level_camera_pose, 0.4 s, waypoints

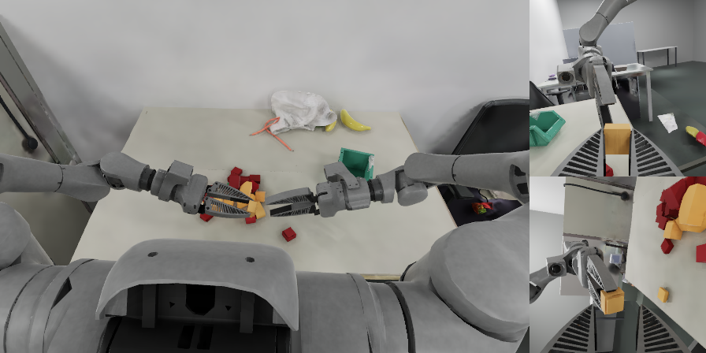R 42 631 470, -97 24 -5, 24 97 11, 51. L -29 633 468, 96 22 -16, -19 12 -97, 30. Camera 821, 2 74 67, 100 -3 0
R510658368403524495524597511051 L493658367596522484481512403030

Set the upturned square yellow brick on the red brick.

R509658367402517497517598507052 L492657367598516486485509402000
